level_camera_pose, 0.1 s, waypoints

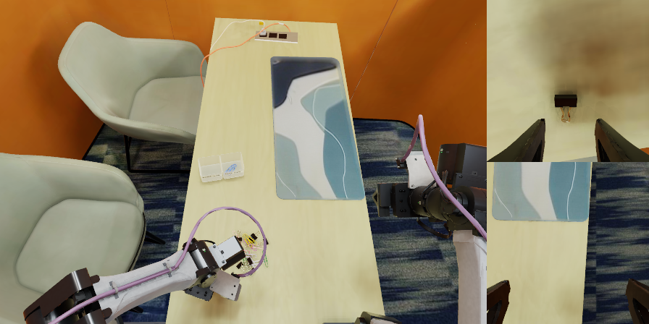R 352 604 257, 0 89 46, 100 -1 2, 90. L -97 857 113, -6 100 -1, -29 -3 -96, 37. Camera 899, 1 87 50, 100 -1 0
R588651314500589546600499502090 L476714278494600499471497404037

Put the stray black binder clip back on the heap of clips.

L477714278499600500470499405037
